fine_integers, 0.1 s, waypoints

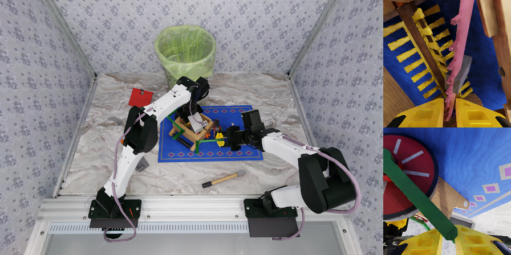R 268 -118 86, 25 70 -67, -91 -6 -40, 10. L 384 10 63, 3 1 -100, -50 87 0, 9. Camera -112 -2 853, 50 0 -87, 0 -100 -1
26801,-11786,8628,-18291,14474,3341,984,38369,1011,6272,-7997,30051,95,916

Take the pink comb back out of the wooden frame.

26800,-11840,8645,-18298,14527,3264,0,38047,1270,6308,-7992,30180,319,0
